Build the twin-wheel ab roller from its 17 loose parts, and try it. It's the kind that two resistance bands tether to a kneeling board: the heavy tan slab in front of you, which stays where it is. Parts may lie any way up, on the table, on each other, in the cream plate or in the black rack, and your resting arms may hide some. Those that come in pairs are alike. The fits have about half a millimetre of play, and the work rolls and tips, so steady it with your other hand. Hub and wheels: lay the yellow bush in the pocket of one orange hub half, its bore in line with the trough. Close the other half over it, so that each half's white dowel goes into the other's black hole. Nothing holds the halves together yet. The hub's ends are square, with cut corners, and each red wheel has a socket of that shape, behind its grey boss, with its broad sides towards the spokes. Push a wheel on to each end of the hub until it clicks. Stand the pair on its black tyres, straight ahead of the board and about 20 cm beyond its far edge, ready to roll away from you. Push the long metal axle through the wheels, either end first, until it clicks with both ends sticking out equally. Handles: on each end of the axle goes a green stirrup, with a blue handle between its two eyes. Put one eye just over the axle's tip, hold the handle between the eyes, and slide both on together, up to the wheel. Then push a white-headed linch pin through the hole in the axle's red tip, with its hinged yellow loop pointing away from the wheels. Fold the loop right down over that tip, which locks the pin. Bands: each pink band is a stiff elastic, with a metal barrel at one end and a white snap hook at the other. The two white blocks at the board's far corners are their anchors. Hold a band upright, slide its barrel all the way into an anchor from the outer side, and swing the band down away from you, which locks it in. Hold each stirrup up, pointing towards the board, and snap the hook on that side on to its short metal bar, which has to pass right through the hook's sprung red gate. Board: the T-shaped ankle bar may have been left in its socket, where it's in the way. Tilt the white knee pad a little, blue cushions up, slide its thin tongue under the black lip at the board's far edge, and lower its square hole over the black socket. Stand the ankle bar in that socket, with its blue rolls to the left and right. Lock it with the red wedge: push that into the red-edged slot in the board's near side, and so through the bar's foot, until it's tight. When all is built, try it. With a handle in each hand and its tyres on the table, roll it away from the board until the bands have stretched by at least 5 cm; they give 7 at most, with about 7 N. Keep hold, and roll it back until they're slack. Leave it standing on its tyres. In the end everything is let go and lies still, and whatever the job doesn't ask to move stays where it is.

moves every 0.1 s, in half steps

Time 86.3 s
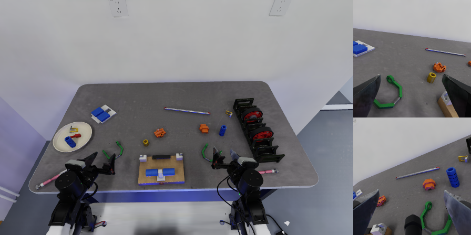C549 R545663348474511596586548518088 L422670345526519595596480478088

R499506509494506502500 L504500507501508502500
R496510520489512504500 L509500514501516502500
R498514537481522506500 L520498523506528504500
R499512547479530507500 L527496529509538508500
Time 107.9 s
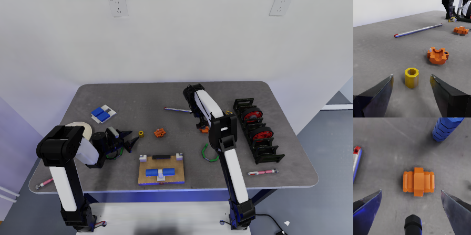C549 R533691403532594508511505401081 L442694385567526569571501430052

R507514489492500496500 L499506498
R508512491494500496500 L499506496
R508512491492500496500 L499506496
R508512491494500496500 L499506498
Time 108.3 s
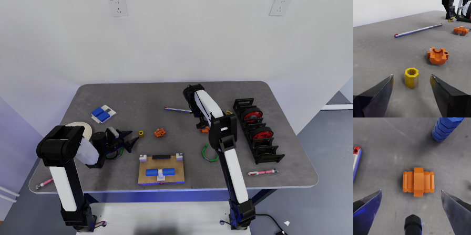C549 R532691403532594509511505401081 L442694385567526569571501430052

R508512491492500496500 L499506498
R508514491492500496500 L499506496
R508512491494500496500 L499506496
R509516489492500496500 L499508496
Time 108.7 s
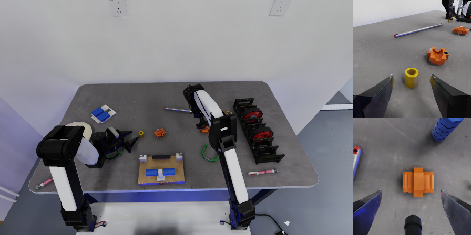C549 R533691403532594508511505401081 L442694385567526569571501430052

R508512491494500496500 L499506498
R506510492495500498500 L499506498
R508510491495500498500 L499506496
R506508494495500498500 L499506496
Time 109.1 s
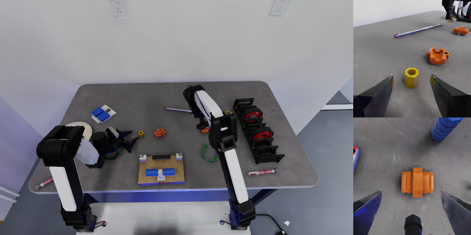C549 R533692403532594508511505401081 L442694385567526569571501430052

R506508494495502498500 L499508498
R508510491494502496500 L499508496
R509512489492500496500 L499506496
R509512489492500496500 L499506498
R507512489492500496500 L499508498
R507512489492500496500 L499506496
R507512489492500496500 L499506496
R507512489492500496500 L499506498
R507512489492500496500 L499506496
R507512489492500496500 L499506496
R507514489492500496500 L499508498
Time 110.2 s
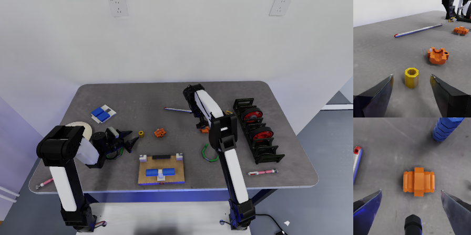C549 R533691403532594509511505401081 L442694385567526569571501430052

R511524488492500496500 L503516503
R513532489494500496500 L509524508
R516534492 L513524513498502501500
R516528497 L513520514
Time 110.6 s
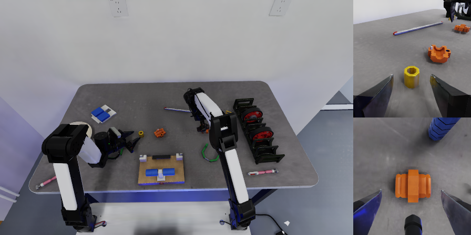C549 R534697401533594506510502401081 L444697387568527568571500429052

R513522500 L513518513
R511516501 L508514506
R510514499 L506510504
R510514499 L507510508
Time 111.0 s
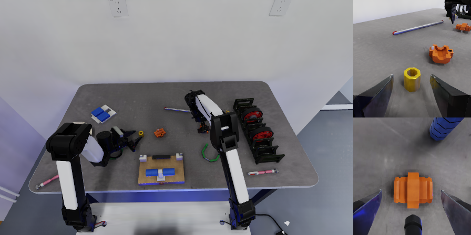C549 R535700401533594506510503401081 L446699389568527568571501429052

R510516499 L510510509
R510516499 L509510508
R512514498 L508510504
R510512499 L506512504
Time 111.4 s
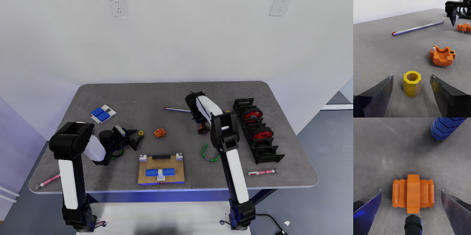C549 R536702401533594507510503401081 L448699391568527568571501429052

R508508499 L503510501
R508506499 L500510500
R508504497497498497460 L499510498497502499460
R508504497497498497460 L499510498497502499460
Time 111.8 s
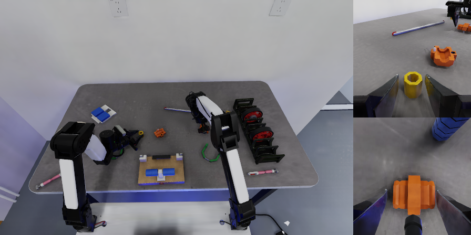C549 R536702402533594507511504401060 L448700391568527568570501429031

R507504496497500497460 L501508496497502499463
R507506496497500497460 L499506496498500501475
R507506496497500497460 L499506496498500501475
R507506496497500497460 L499508496498500501475
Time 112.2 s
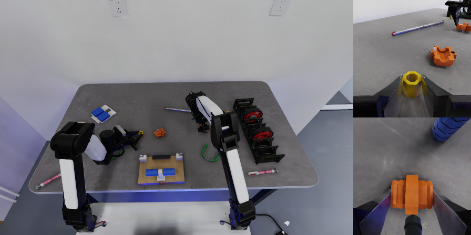C549 R536702402533594507511504401055 L448700391568527568570501429025

R507506496 L499508496
R507506496 L499506496
R507504496 L499506496
R505504496 L499508496
R503504497 L499508496
R504504499 L499506496
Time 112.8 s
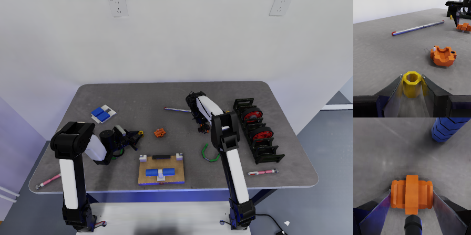C549 R536702402533594506511503401055 L448700391568527568570501429025

R504504499 L499506496
R504504499 L499508496
R504504499 L499508496
R504504499 L499506496
R504504499 L499506496
R504504499 L499508496
R504504499 L499508496
R502504499 L499506496
R502502499 L499506496
R501492497 L499494496
R501480497 L499480496
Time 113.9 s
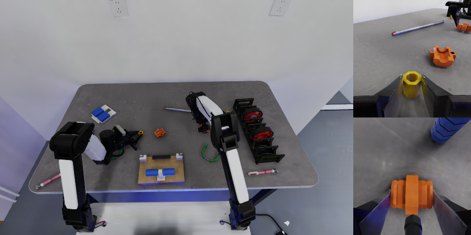C549 R537702401534594506511502401055 L448699391568527568570501429026

R493462498 L501470497492492494490
R481446500 L505470496486486490490
R472450497 L508480497478478484490
R470462491 L508488499475472481490
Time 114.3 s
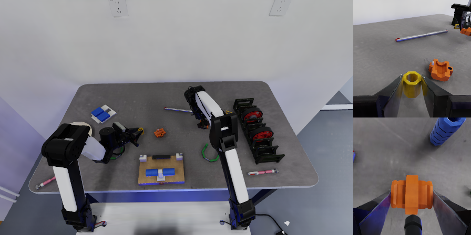C549 R534693402534594507512503401055 L450692391563528573577491437026

R480480492 L506494500472470480490
R490492495 L507494502474468479490
R499496498 L505496502473468477490
R497498499 L506498500471468478490
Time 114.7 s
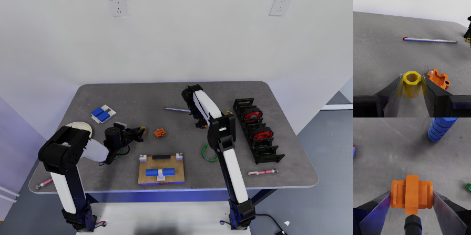C549 R532692401535594506512501401055 L452689391552533579585472456026

R497496499 L504498501471466478490
R496496499 L506496500474466479490
R496496499 L505496502474468479490
R497496499 L505496502474468479490
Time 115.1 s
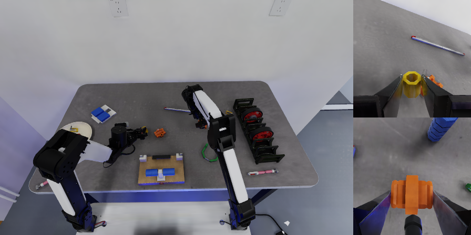C549 R532692401535594505512501401055 L455687391540540582587456479026

R496496499 L505498502474466479490
R496496499 L505498502474466479490
R496496501 L505498502474466479490
R496496501 L504498501474466479490
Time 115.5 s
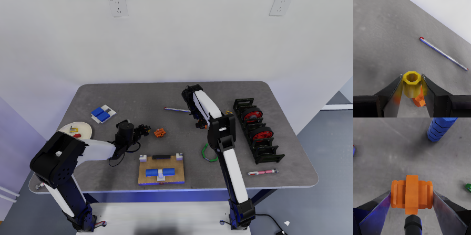C549 R532692401535594505512501401055 L457686392529549582583444505026

R496496499 L504500501474468479490
R496496499 L504502501472468480490
R496496499 L504502499472466480490
R496494501 L504502499475466481490
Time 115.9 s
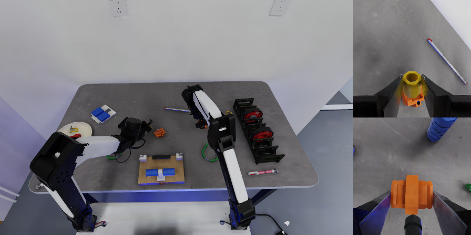C549 R532692401535594505512501401055 L459685393519559578572437530026

R496494501 L504502499475466481490
R496496499 L504504499475466481490
R496496499 L503510497473466482490
R496496501 L503512497471466483490
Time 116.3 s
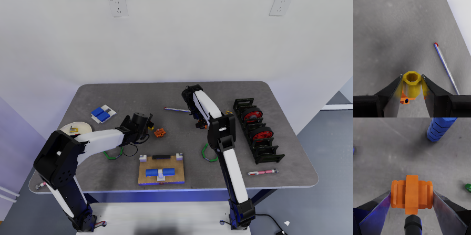C549 R532692401535594505512501401055 L461683393513567573557435550026

R496494501 L503510497473466482490
R496496499 L503510497473466482490
R496496499 L502514495473466482490
R496496499 L504514494471466483490
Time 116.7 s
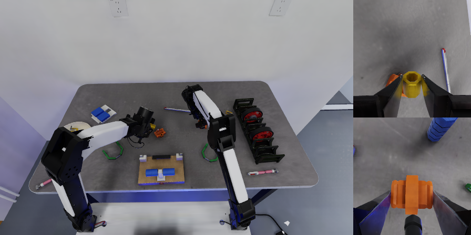C549 R532692401535594505512501401055 L462683394508577564536438570026

R496496499 L506514494471468483490
R496496501 L508514493471468483490
R496496501 L506514492471468483490
R496494499 L506516492471468483490
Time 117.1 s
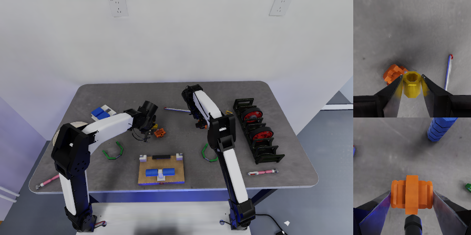C549 R532692401535594505512501401055 L465683394506585552514448584026

R496496499 L506516492473468482490
R496496499 L504516492471468483490
R496494501 L504516494471466483490
R496494501 L504516492471466483490
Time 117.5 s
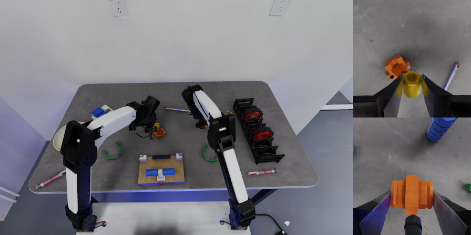C549 R532692401535594505512501401055 L467684394509591540490461592026

R496494501 L504518492471468483490
R496496499 L504518492471468483490
R496496499 L506518492471468483490
R496494501 L505520490469468483490
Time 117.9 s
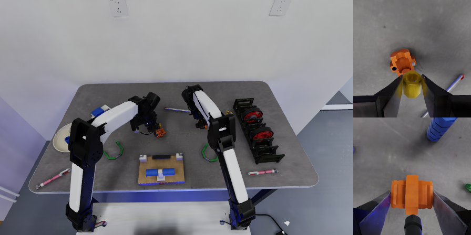C549 R532692401535594505512501401055 L469685394515595526465481592026

R496494501 L506522492469468483490
R496494501 L506524492471470484490
R496496501 L501530491478478491490
R496494501 L499532492485488494490
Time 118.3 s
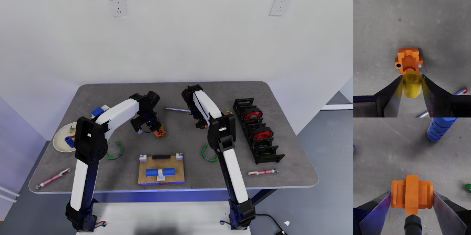C549 R532692401535594505512501401055 L471688394520597516449496586026

R496494501 L497530492490492497490
R496494501 L496528495491494499490
R496496499 L497528497494496500490
R496496499 L494528496494498502490
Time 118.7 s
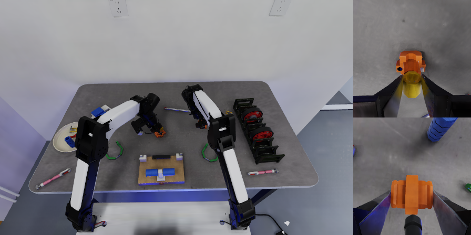C549 R532692401535594505512501401055 L471691394521597515447498585026

R496496499 L494528496
R496496501 L494524496
R496494501 L494520496
R496494501 L494516496
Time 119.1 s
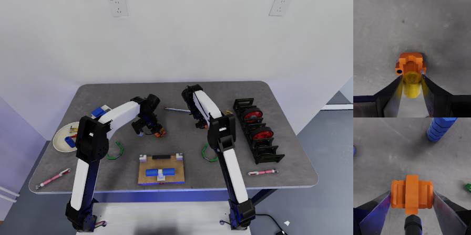C549 R532692401535594505512501401055 L471693394521597515447498585026

R496496499 L494514496
R496496499 L494514494
R496496499 L494510496
R496496501 L494508496
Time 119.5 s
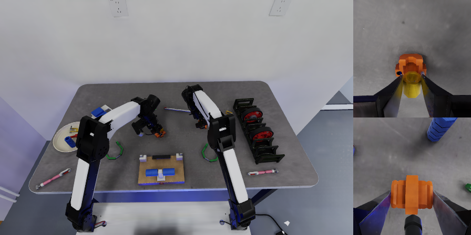C549 R532692401535594505512501401055 L471694394521597514447499585026

R496496501 L494508496
R496494501 L494508496
R496494501 L494508496
R496496501 L494508496
R496496499 L497506497
R496496499 L499502498
R496496501
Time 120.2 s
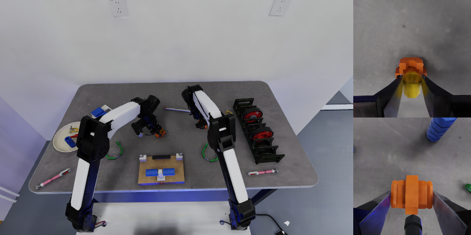C549 R532692401535594505512501401055 L470695394520597513447500585026

R496494501
R496494501
R496494501 L500502500
R496494501 L500504500
R496494501 L502508499
R494494502 L502510499501500497490
R494494502 L502512499
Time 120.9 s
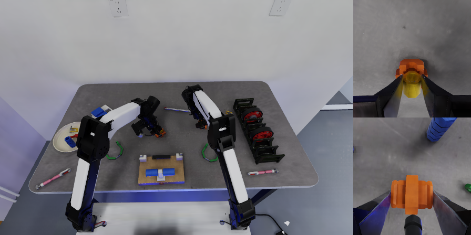C549 R532692401535594505512501401055 L470696393520597513447500585026

R496494501 L502510499
R496494501 L501508502
R496494501 L501508502
R496494501 L500506500
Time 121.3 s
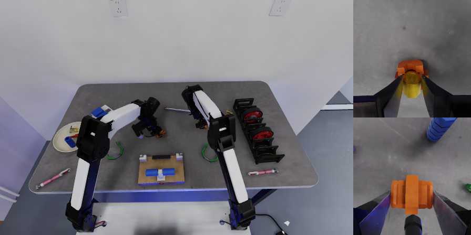C549 R532692401535594505512501401055 L470698393521597513447500585026

R496494501 L500508500
R496494501 L500506500
R496494501 L500506500
R496494501 L499506498502500499514
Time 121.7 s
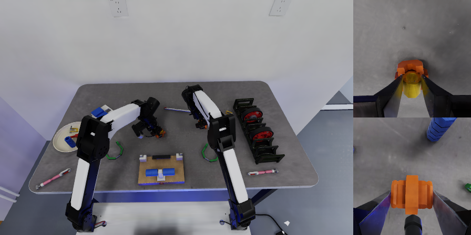C549 R532692401535594505512501401055 L470698393522597514447500585026

R496496501 L500506500502500499513
R496496501 L500506500500500500510
R496496501
R496496501
R496496501
R496496501
R496496501
R496496501
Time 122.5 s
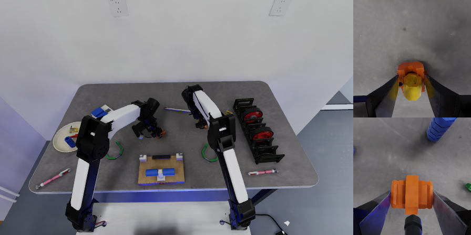C549 R532692401535594505511501401055 L470699393522597514447500585037

R496496501
R497498499
hold
hold
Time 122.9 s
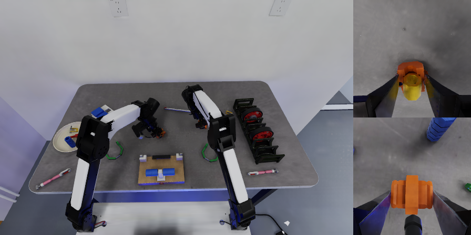C549 R532692401535594505511501401055 L470699393522597514447500585037

R496496501
R496496501
R496498501
hold
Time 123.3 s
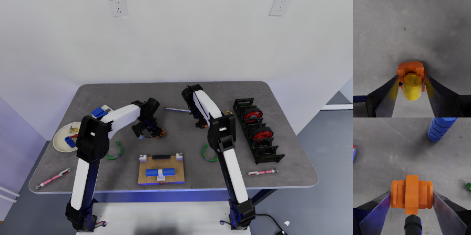C549 R532691402534594506511502401055 L470699393522597514447500585037

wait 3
L500496500
L500492500500496500500
L499488498498492501500
L501486496497488499500
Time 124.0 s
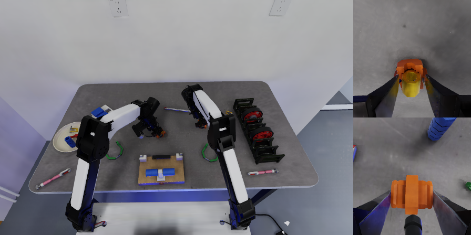C549 R532691401534594506511502401055 L471698394522596514444500583037

L501490496497488499500
L501494496500490500500
L499496496500494500500
L499498496
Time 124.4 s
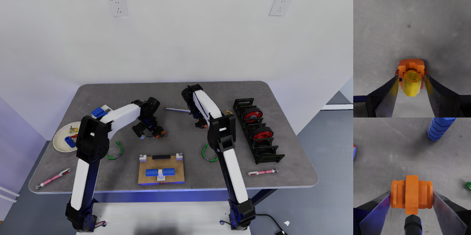C549 R532691401534594506511502401055 L470697393522597514440502580037

hold
hold
hold
hold
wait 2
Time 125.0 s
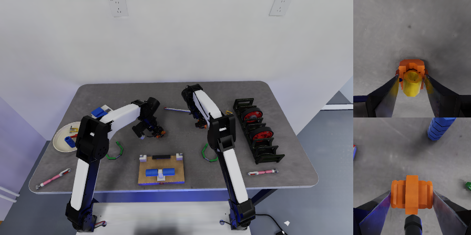C549 R532691401534594506511502401055 L470697393522597515439502580037

hold
hold
hold
L500500500501500502463
L500500500501500502463
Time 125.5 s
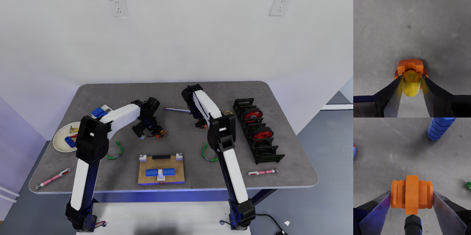C549 R532691401534594506511502401055 L470697393521597515439501579026

L502500499500500500475
L500500500500500500475
L502500499500500500475
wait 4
L500496500
L500494500
L500488500
L500482500
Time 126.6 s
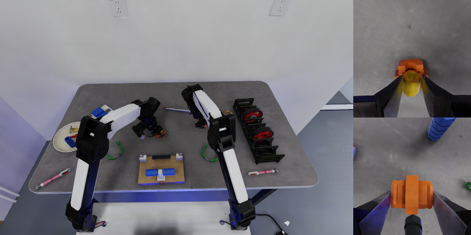C549 R532691401534594506511502401055 L470696393520597515439501579026

L503482501
L503484501
L501490502
L500494500
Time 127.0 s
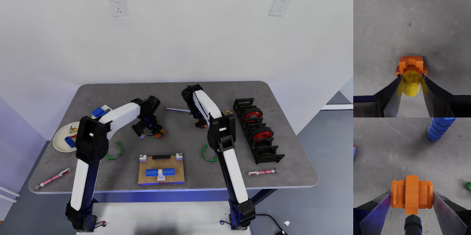C549 R532691401534594506511502401055 L470695393520597515439501579026

L501494502
L501496502
L501496502
L501496502
L501496502
L501496502
L501496502
L501496502
L501496502
L501496502
hold
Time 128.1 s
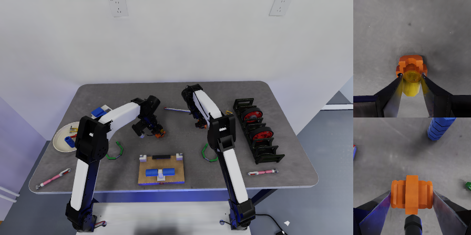C549 R532691401534594506511502401055 L470694393520597515439501579026

hold
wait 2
L500502500499492498490
L500502500501486497490
L500506500501484497490
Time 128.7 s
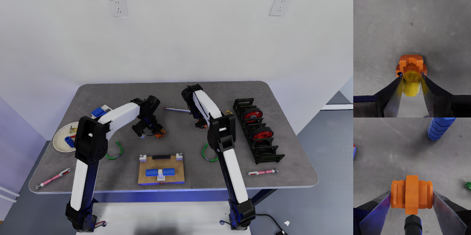C549 R532691401534594506511502401055 L470694393521596516435501576026

L502510499501484497490
L502512499501490497490
L502510499
L501506502
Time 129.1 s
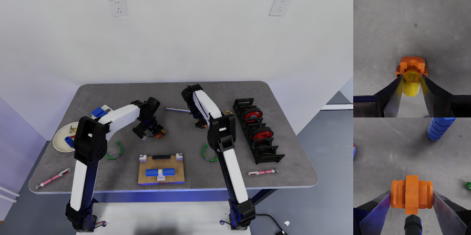C549 R532691401534594506511502401055 L470695393521596518431502572026

hold
hold
hold
hold
hold
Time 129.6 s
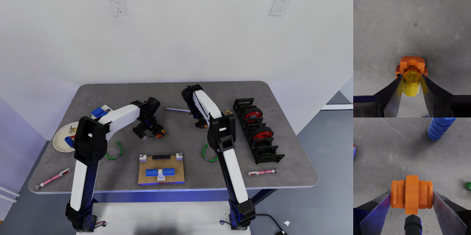C549 R532691401534594506511502401055 L470695393521596518431502572026

hold
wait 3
L499502498500498500490
hold
L499502498
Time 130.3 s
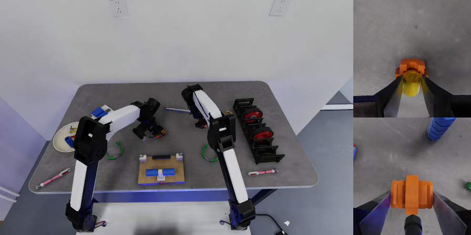C549 R532691401534594506511502401055 L470696393521596518430501572026

hold
L502500499
L503500501
L501498502
L500498500
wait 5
L501500502500496500490
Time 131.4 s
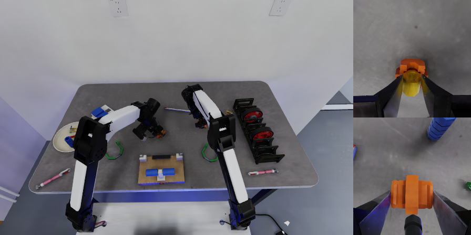C549 R532691401534594506511502401055 L470697393521596518430501572026

L501502502
L501504502500496500490
L502506499
L502506499
